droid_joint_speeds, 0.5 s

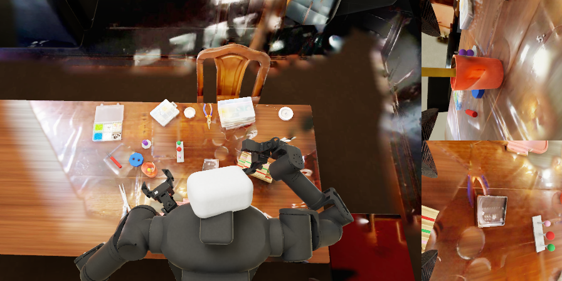R joints -12 -44 28 -131 15 52 77, 341 -119 138, 2 52 -85, 100 -5 0, 92. L joints 36 42 -30 -134 -142 9 -82, 271 302 118, 68 52 -52, -61 79 -1, 92. Camera -5 8 1345, 35 1 -94, 2 -100 -1

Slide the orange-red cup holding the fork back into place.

done
